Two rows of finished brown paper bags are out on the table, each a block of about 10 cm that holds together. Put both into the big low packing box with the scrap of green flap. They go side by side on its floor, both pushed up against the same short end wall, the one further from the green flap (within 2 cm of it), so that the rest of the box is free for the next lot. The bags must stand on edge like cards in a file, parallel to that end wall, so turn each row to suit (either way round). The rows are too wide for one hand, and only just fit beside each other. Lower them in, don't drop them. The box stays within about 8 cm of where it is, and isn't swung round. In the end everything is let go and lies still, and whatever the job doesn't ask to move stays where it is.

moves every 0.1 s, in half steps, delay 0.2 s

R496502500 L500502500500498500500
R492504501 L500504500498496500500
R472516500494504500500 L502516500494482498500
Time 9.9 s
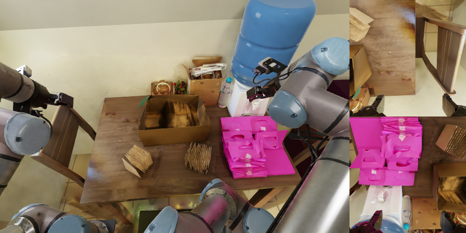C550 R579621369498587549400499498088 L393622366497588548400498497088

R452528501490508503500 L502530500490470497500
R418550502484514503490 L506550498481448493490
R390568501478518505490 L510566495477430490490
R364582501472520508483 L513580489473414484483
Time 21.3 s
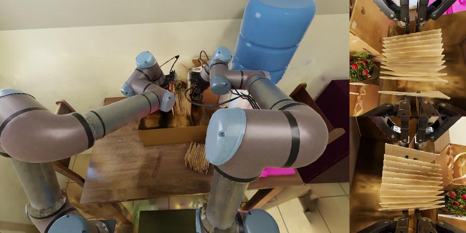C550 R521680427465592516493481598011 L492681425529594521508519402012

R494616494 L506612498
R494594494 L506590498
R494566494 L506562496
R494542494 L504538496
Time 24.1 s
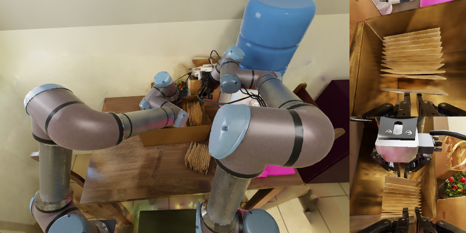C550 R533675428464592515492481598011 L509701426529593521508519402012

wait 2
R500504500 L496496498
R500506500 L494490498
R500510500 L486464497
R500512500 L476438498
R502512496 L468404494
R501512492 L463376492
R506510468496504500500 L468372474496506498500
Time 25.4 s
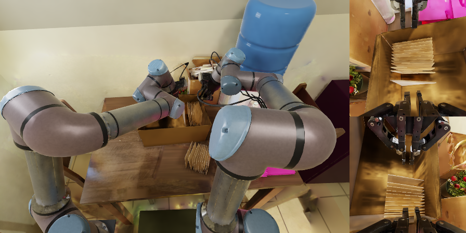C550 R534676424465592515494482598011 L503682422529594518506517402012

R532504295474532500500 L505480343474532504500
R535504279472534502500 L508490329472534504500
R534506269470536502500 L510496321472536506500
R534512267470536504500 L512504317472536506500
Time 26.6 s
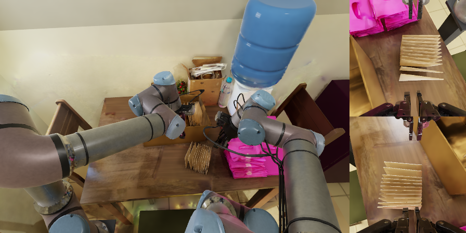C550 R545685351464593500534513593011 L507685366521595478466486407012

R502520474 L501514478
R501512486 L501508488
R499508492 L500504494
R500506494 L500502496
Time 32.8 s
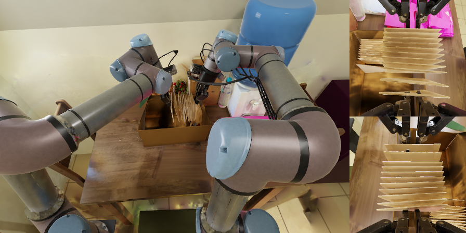C550 R523658403467593483493516598011 L492658401531594487508484402012

R494498500 L504498502
R494498500 L504498502
R494498500 L504498502
R494498498 L504498502
R494498498 L504498502
R494498498 L504498502
R494498498 L504498502
R494498498 L504498502
R494498498 L506498502
R496500496 L506502500
R496504496 L506504498
R495520488 L505522492
R497538482 L507538485
R497566480 L507568483
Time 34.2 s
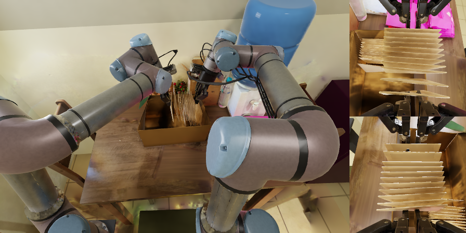C550 R523659403467593483493516598011 L492659401531594487508484402012

R497590482 L507592483
R497614486 L507616487
R497630490 L507632491
R496640494 L506642496
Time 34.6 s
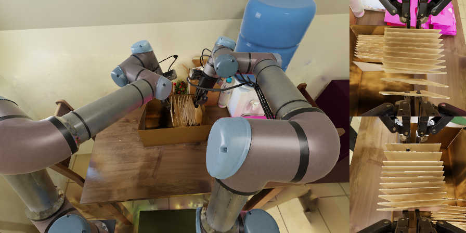C550 R523667401467593483492515599011 L492667399531594488508484402012

R496646496 L506648498
R496642496 L506642498
R496636496 L506638498
R496612496 L506614498
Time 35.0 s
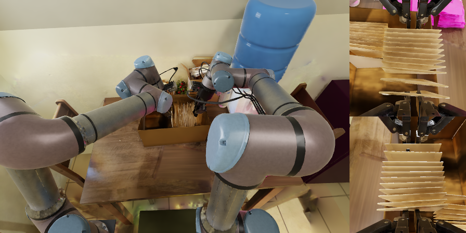C550 R523686401467593483492515599011 L492686399531594488508484402012

R496592496 L506594498
R496562496 L504564498
R498540496 L504542498
R504522498 L498524498
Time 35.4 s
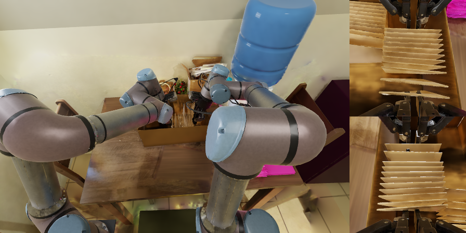C550 R523698401467593483492515599011 L492697399531594488508484402012

R510512499 L492514499
R512498499 L490508499
R512488501 L488504499
R510458499 L490504499
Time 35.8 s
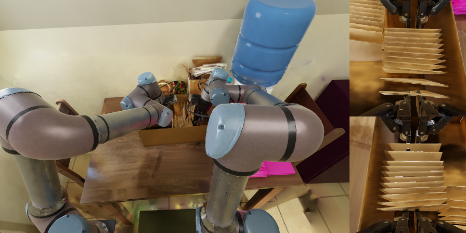C550 R524700401467593483492516598011 L492700398531594488508484402012

R508430499 L494502498
R514396503 L506500500
R522374502 L516500501
R538374503 L538500503
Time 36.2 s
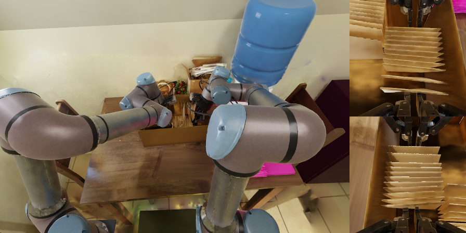C550 R525695400467593482492516598011 L491700398531594487508484402012

R552380504 L556500504
R558408504 L575502507
R560434504 L585502508
R548458505 L581502509
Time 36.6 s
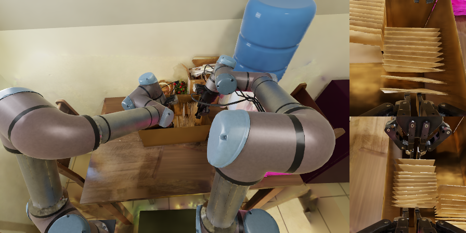C550 R529681401467593482492516598011 L496700398531594487508484402012

R536476504 L575502507
R522486502 L555502506
R512490501 L538502503
R506494502 L524502502
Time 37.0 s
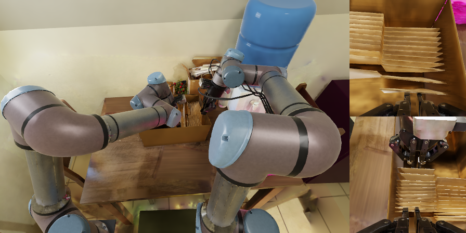C550 R535677401467593482492516598011 L505700399532594487508484402012

R504494500 L514502501
R502496500 L508502501
L504500502
hold
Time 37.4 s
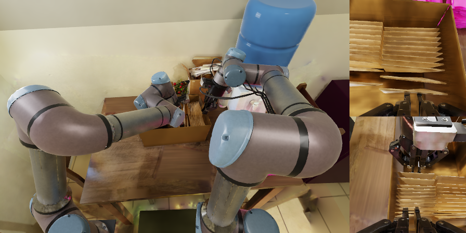C550 R536676401467593483492516598011 L508700400531594487508484402012

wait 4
L496500500
L494500498
R500498500 L482488499
R500494500 L472476498
R500486500500500500509 L460444495
R500478500500500500509 L452416495
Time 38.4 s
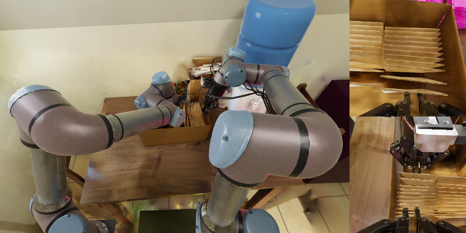C550 R536676401467593483492516598011 L507699400531594487508484402012

R500468500500500500531 L454382495500500498506
R500462500500500500531 L458354495502500498506
R500460500500500500540 L472346498502500498537
R500460500500500500540 L480346497502500500537
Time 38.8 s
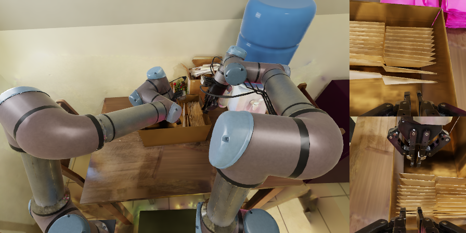C550 R536673401467593483492516598021 L502690399531594487508484402012

R500466500500500500540 L490372499500500500540
R500472500500500500540 L494398498500500500540
R500482500500500500532 L496432500500500500540
R500488500500500500527 L498456500500500500540
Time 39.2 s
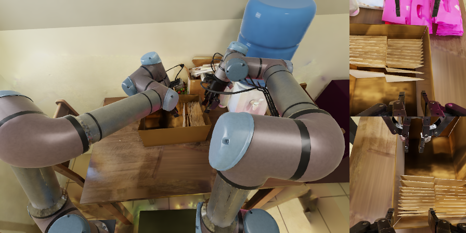C550 R536669401467593483492516598060 L500673399531594488508484402042

R500492500500500500516 L498474500500500500534
R500496500500500500507 L498486500500500500530
L500492500502500500524
L500494500502500498512
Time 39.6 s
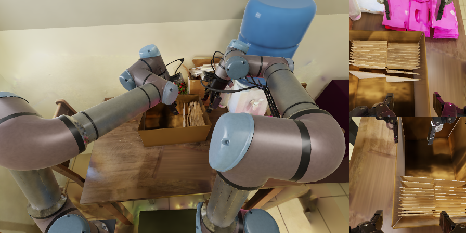C550 R536667401467593483492516598087 L499668399531594487508484402080

hold
hold
hold
hold
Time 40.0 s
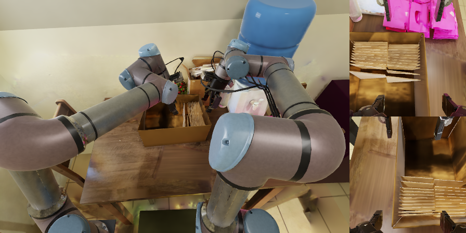C550 R536667401467593483492516598087 L499667399532594488508485401087

hold
hold
hold
hold
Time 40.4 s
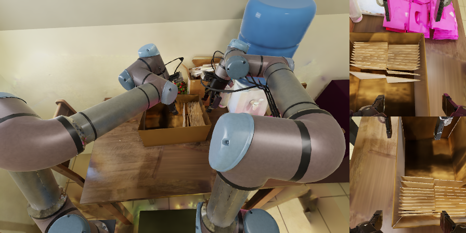C550 R536667401467593483492516598087 L499667399532594488508485401087

hold
hold
hold
hold
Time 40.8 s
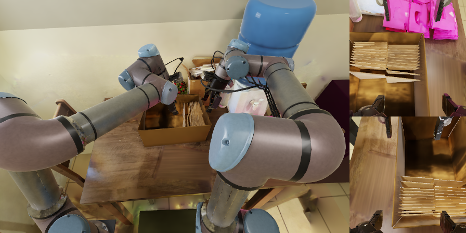C550 R536667401467593483492516598087 L499667399532594488508485401087

hold
hold
hold
hold
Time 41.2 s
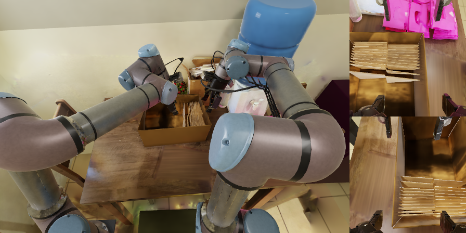C550 R536667402467593483492516598087 L499667399532594488508485401087

hold
hold
hold
hold
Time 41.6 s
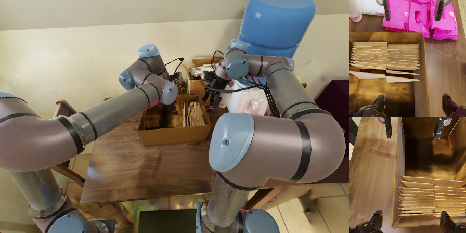C550 R536667402467593483492515598087 L499667399532594488508485401087

done
